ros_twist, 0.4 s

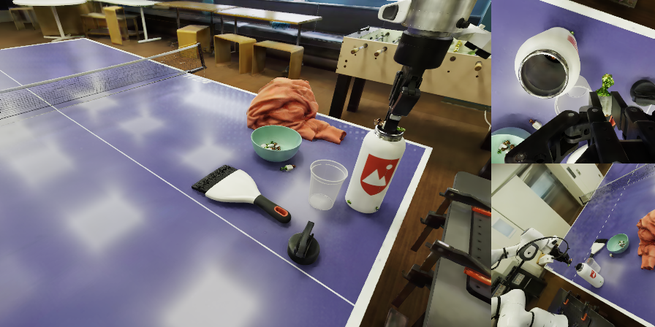R 381 27 275, 2 0 -100, -28 96 -1, 17. Camera 328 588 506, 48 -65 -58, -79 -61 2

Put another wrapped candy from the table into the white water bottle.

twist: {linear: {x: 0.015, y: -0.089, z: -0.061}, angular: {x: -0.01, y: 0.00, z: -0.01}}
gripper: {position: 0.000}
